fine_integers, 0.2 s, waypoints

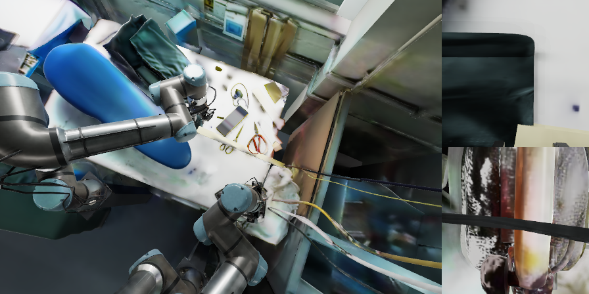R 459 -324 150, 17 -34 -93, 88 47 0, 88. L 596 107 85, -14 -5 -99, 35 -94 0, 37. Camera 385 -192 984, 18 15 -97, 62 -79 0
45858,-32450,14999,14368,23987,-2891,8759,59594,10673,8497,30628,5476,-2316,3697

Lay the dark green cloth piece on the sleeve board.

45866,-32447,15015,14381,23974,-2903,8760,60644,10632,6487,30757,5638,-1282,3610
